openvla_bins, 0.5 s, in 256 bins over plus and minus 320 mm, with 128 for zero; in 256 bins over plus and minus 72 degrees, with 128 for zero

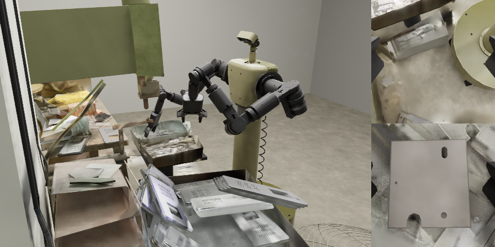R -259 77 2332, -32 76 57, 48 -39 78, 76. L 31 -14 1688, -2 54 84, 100 0 2, 72. Camera 802, 0 -94 -34

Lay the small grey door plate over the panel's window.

128 130 128 128 128 126 255 128 128 128 128 128 128 237
